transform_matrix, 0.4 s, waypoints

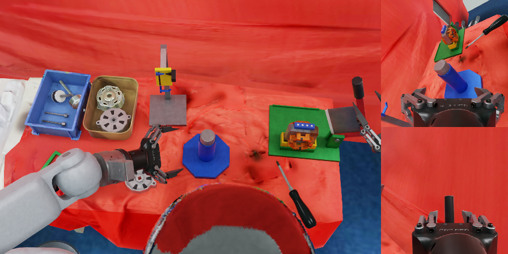R 502 -312 294, 84 53 13, 46 -81 35, 51. L 412 98 126, 53 -67 -52, -81 -20 -56, 102. Camera -33 21 1107, 46 5 -89, 12 -99 0
right matrix: -0.290 0.461 0.839 0.502 0.238 -0.814 0.529 -0.312 0.927 0.353 0.126 0.294; gripper: 0.051
left matrix: -0.270 -0.806 0.527 0.412 -0.709 -0.204 -0.675 0.098 0.651 -0.556 -0.517 0.126; gripper: 0.102

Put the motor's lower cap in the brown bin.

right matrix: -0.289 0.460 0.840 0.502 0.238 -0.815 0.528 -0.312 0.927 0.353 0.126 0.294; gripper: 0.050
left matrix: 0.154 -0.918 0.365 0.373 -0.740 -0.352 -0.573 0.199 0.655 -0.182 -0.733 0.059
